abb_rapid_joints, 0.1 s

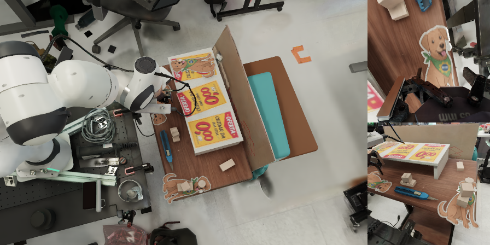R joints -20 22 32 -142 -36 158 -35, 444 137 21, 1 -1 -100, -97 23 -1, 88. Camera 459 -324 1159, 7 30 -95, 98 -21 1
MoveAbsJ [-20.3,21.8,31.8,-141.8,-35.5,158.1,-35.3], vmax, fine, tool0;
g_MoveTo 88.0;

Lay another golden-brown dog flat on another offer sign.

MoveAbsJ [-18.6,25.2,30.0,-139.7,-37.1,158.6,-34.2], vmax, fine, tool0;
g_MoveTo 87.6;
